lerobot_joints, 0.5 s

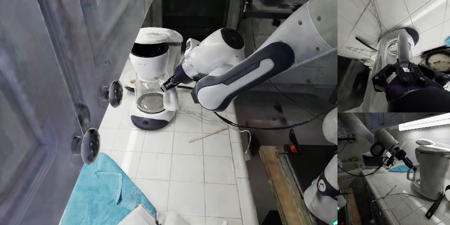R joints -112 -14 87 -141 19 181 1, 549 -301 170, 51 -43 -74, 63 78 -2, 29. Camera 516 431 681, 3 -75 -66, -100 -3 0
{"j1.pos": -111.6, "j2.pos": -13.5, "j3.pos": 87.1, "j4.pos": -140.9, "j5.pos": 18.7, "j6.pos": 181.0, "j7.pos": 1.1, "grip.pos": 33}

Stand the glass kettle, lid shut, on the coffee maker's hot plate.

{"j1.pos": -113.1, "j2.pos": -12.6, "j3.pos": 88.8, "j4.pos": -141.1, "j5.pos": 17.2, "j6.pos": 182.0, "j7.pos": 2.6, "grip.pos": 0}
